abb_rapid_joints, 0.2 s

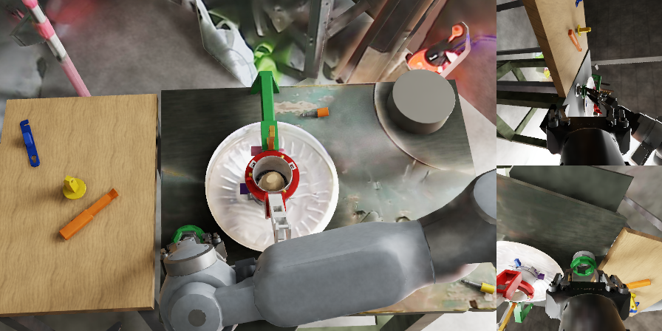R joints 4 92 -77 99 -56 1 -76, 390 179 43, 50 20 -84, -38 93 0, 44. L joints -34 47 141 -116 -115 3 37, 231 262 71, 88 -41 -26, 23 -11 97, 67. Camera 92 60 959, 43 4 -90, 8 -100 0
T_ROB_R: MoveAbsJ [4.4,91.5,-76.9,98.9,-55.6,0.7,-75.7], vmax, fine, tool0;
T_ROB_R: g_MoveTo 44.1;
T_ROB_L: MoveAbsJ [-33.6,46.5,140.5,-115.7,-114.5,2.8,37.1], vmax, fine, tool0;
T_ROB_L: g_MoveTo 67.5;

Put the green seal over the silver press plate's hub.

T_ROB_R: MoveAbsJ [4.0,91.4,-76.8,98.6,-55.9,0.7,-75.6], vmax, fine, tool0;
T_ROB_R: g_MoveTo 0.0;
T_ROB_L: g_MoveTo 67.4;
